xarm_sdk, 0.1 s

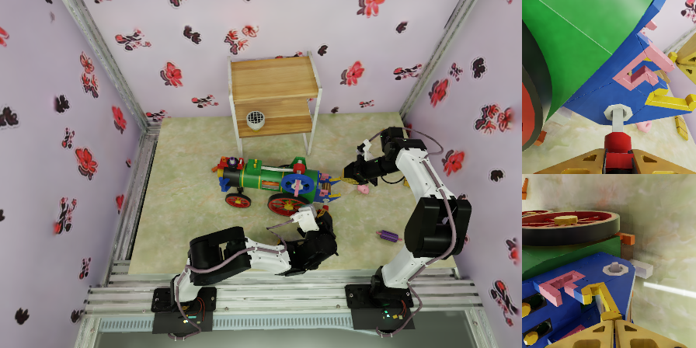R 341 -221 163, 14 67 -73, -13 -72 -69, 0. L 235 -139 125, 91 -35 -22, -14 -76 64, 13. Camera -129 44 961, 53 1 -85, -1 -100 -2
right.set_servo_cartesian([341.4, -221.4, 163.3, -136.7, -0.7, -11.2])
right.set_gripper_position(0)
left.set_servo_cartesian([235.2, -138.7, 124.9, 109.1, -47.6, 54.6])
left.set_gripper_position(122)

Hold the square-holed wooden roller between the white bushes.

left.set_servo_cartesian([251.4, -140.3, 122.5, 103.9, -38.7, 58.2])
left.set_gripper_position(0)
